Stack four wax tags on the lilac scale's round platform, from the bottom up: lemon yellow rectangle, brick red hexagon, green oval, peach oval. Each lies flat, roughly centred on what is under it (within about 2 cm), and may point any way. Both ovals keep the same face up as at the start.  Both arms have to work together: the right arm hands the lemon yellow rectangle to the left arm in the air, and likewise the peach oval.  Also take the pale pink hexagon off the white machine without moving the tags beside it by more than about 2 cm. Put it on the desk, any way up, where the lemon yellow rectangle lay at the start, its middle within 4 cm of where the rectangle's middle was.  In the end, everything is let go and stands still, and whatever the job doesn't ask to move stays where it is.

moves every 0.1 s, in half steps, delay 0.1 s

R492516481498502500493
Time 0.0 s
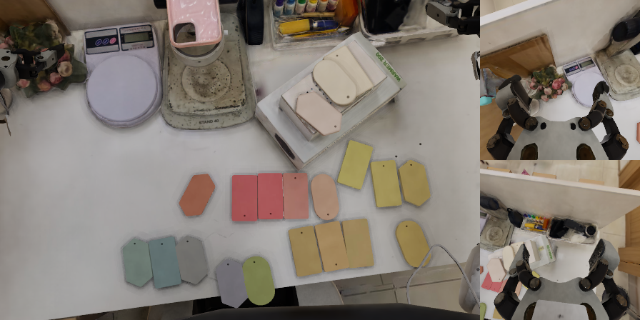C580 R584659343477560577595498530121e596670229 L410680335517557580597503478121e398662208

R485530462498502500493
R472556432494504499482e520524422
R467570413494508499486e525526398
R460586400490510497478
R457590396488516498485
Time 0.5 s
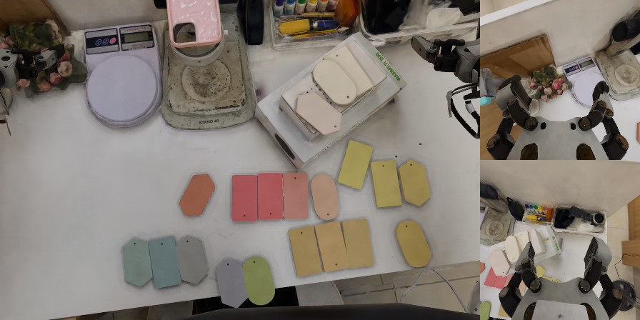C580 R578672326482563576597499523096e596674213 L410680335517557580597503478121e398662208

R455590395488524498480
R451592397488530498487e479512393
R444594398484536502485e475506412
R442594398478538501491
R436592401473536505490
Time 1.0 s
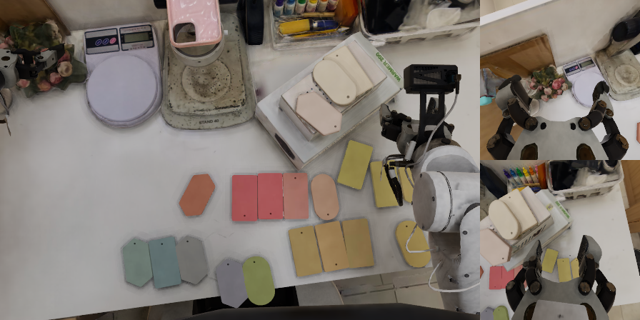C580 R569695301507572569600499491069e589679191 L410680335517557580597503478121e398662208

R433590405473534507494
R442590420475526507495
R448592431475520509500
R473576460485510504500e432502461
R488558484494502501500e440498464
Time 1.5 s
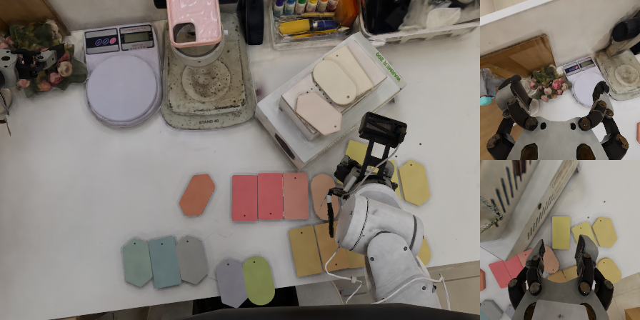C580 R557716284517584552595499470062e576681182 L410680335517557580597503478121e398662208

R499534490
R501514494
hold
hold
R501524494
R503546490
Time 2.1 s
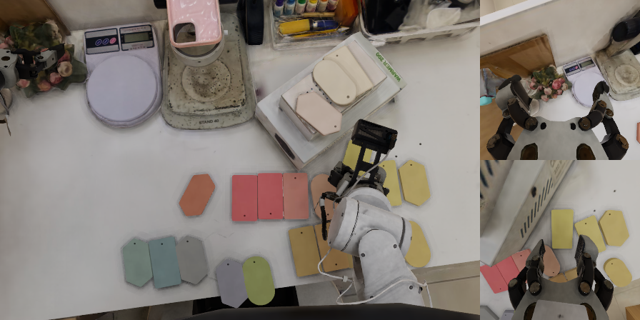C580 R557721283517584551595500469062e570681178 L410680335517557580597503478121e398662208

R506550487
R505542493e482496486
R501524496498502500460e477498491
R497512496498504502460
R498504498500502500460
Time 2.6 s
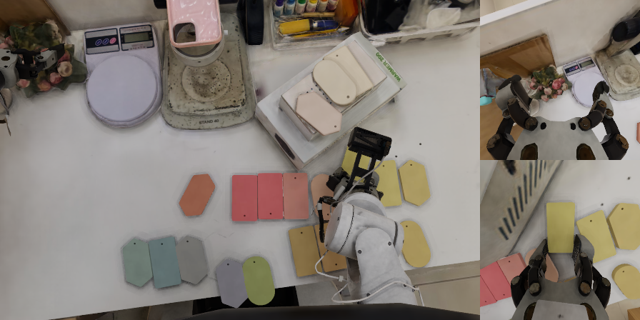C580 R557729282517585550595500468049e568680175 L410680335517557580597503478121e398662208

R498504498500500500460
R499478496498498500460
R497454494498496500490
R488450486502474500490
R479464475504454501490
